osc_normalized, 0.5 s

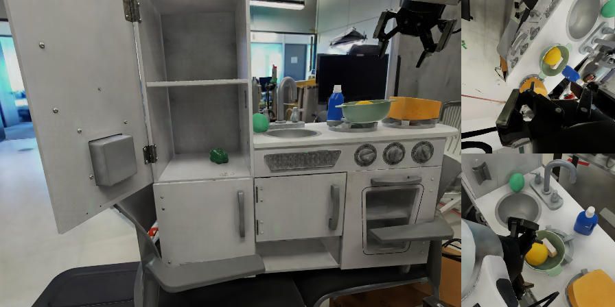R 702 -194 264, 44 -14 -89, 83 43 35, 83. Camera 211 407 215, 92 -30 -24, -32 -95 -5

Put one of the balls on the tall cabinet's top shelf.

[0.115, 0.165, -0.024, -0.057, 0.292, 0.485, -0.69]
